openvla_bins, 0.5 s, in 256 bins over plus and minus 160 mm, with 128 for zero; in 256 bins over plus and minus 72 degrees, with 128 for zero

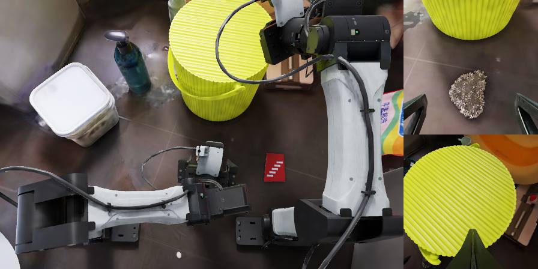R 125 -199 580, -36 -32 87, 86 -48 17, 0. L 18 72 768, 9 -48 87, 99 10 -5, 98. Camera 835, 0 -33 -94

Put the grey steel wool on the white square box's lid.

128 128 128 128 128 128 0 128 128 128 128 128 128 255
